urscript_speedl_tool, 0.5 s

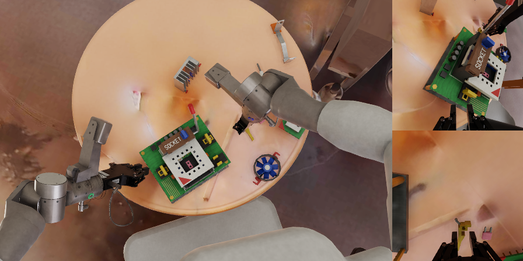R 130 1276 315, -1 100 -1, 74 2 67, 19. L -129 1185 184, 63 71 31, 76 -50 -41, 17. Camera 1304, 0 97 23, 100 0 0

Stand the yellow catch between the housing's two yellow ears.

speedl(in_tool([-0.001, 0.000, 0.022, 0.00, 0.00, 0.00]), a=5) # right
rq_move(181) # right
speedl(in_tool([0.000, 0.000, 0.000, 0.00, 0.00, 0.00]), a=5) # left
rq_move(196) # left
